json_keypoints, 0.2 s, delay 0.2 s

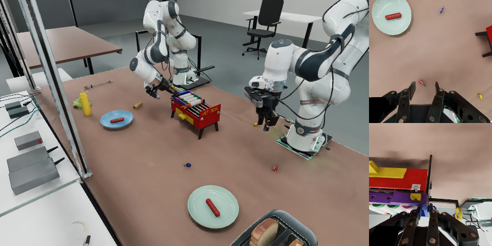R 337 -141 161, -73 8 -68, -6 -100 -5, 18. L 331 470 241, 0 0 -100, -41 -91 0, 45. Camera 1126 908 806, -53 -65 -55, -78 63 0
{"right": {"points": [423.8, -150.7, 242.6, 337.9, -122.2, 161.6, 335.6, -160.3, 159.6]}, "left": {"points": [330.6, 469.8, 361.2, 317.5, 439.9, 241.2, 344.5, 499.3, 241.2]}}

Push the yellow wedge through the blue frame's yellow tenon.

{"right": {"points": [425.2, -149.5, 242.1, 339.2, -121.6, 161.0, 337.0, -159.4, 159.2]}, "left": {"points": [330.5, 469.7, 361.0, 317.4, 439.9, 241.0, 344.3, 499.1, 241.0]}}
